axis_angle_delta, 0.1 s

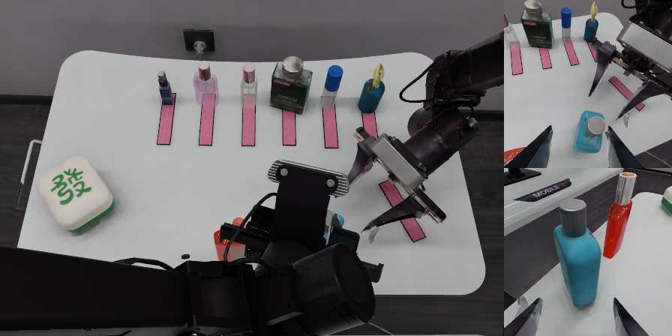R 242 -160 81, -54 76 -35, 81 58 1, 59. L 190 -82 181, 74 -35 -58, -33 -93 14, 45. Camera -5 -5 691, 45 -1 -89, 0 -100 1

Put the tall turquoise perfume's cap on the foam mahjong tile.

right position: 0.0 0.0 0.0; rotation: 0.00 -1.00 0.02 0.1; gripper: 6.0
left position: -1.4 -0.2 -0.3; rotation: 0.78 -0.51 -0.35 3.8; gripper: 4.5
